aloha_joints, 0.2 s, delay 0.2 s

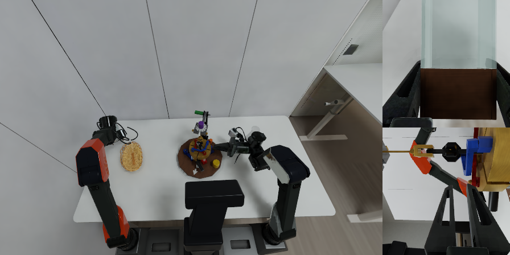R joints 13 115 -40 -77 72 90, 335 -95 148, 9 100 0, 0 0 -100, 14. L joints 11 120 -91 23 11 -15, 480 457 55, 53 29 -80, 49 -87 0, 60. Camera -75 21 831, 62 0 -79, -3 -100 -2
[0.185, 2.100, -1.587, 0.401, 0.195, -0.265, 0.66, 0.223, 2.002, -0.693, -1.352, 1.262, 1.579, 0.15]

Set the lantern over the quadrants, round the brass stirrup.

[0.185, 2.098, -1.587, 0.397, 0.195, -0.265, 0.21, 0.223, 2.002, -0.693, -1.352, 1.262, 1.579, 0.16]
